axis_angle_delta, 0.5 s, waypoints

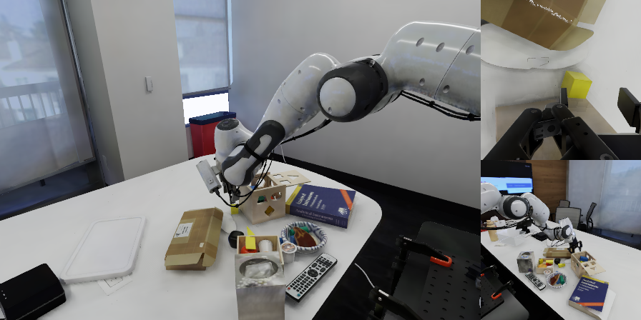R 799 -160 91, 27 -27 -92, 85 -38 36, 55. Camera 158 544 616, 59 -72 -37, -78 -63 -3

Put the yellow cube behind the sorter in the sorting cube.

position: 0.7 -3.0 -6.9; rotation: 0.40 -0.26 -0.88 5.3; gripper: 5.6
